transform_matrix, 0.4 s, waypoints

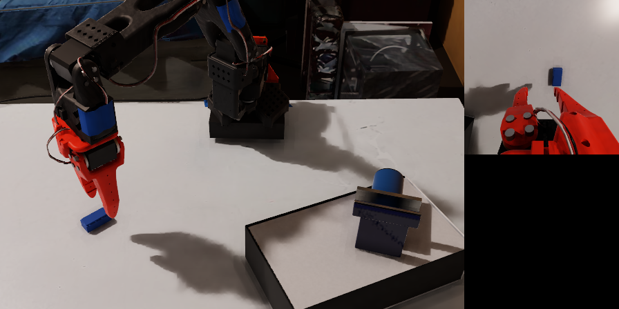R 195 -147 60, 2 -4 -100, -69 -72 2, 32. Camera 583 28 447, -77 -7 -64, -7 100 -2
matrix: 0.724 -0.690 0.021 0.195 -0.688 -0.724 -0.042 -0.147 0.045 0.016 -0.999 0.060; gripper: 0.032

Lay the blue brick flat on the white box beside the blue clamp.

matrix: 0.691 -0.723 -0.001 0.176 -0.723 -0.690 -0.024 -0.168 0.016 0.017 -1.000 0.044; gripper: 0.031
